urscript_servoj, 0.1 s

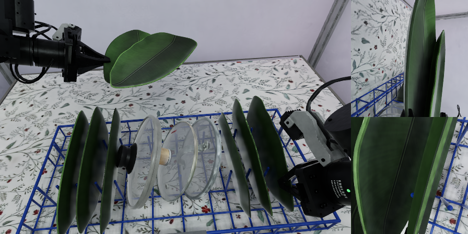R joints 46 63 40 -33 3 29, 204 -202 119, 43 35 -83, 33 -92 -21, 2. L joints -14 121 99 -16 50 -53, 500 142 207, 30 -87 -39, 2 -40 92, 2. Camera 37 -11 486, 69 -1 -73, -6 -100 -3
servoj([0.8036, 1.1062, 0.7012, -0.5795, 0.0611, 0.5081]) # right
rq_move(248) # right
servoj([-0.2475, 2.1051, 1.7197, -0.2705, 0.8794, -0.9191]) # left
rq_move(249) # left

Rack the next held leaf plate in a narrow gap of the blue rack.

servoj([0.7972, 1.1130, 0.6959, -0.5781, 0.0593, 0.5001]) # right
rq_move(255) # right
rq_move(255) # left
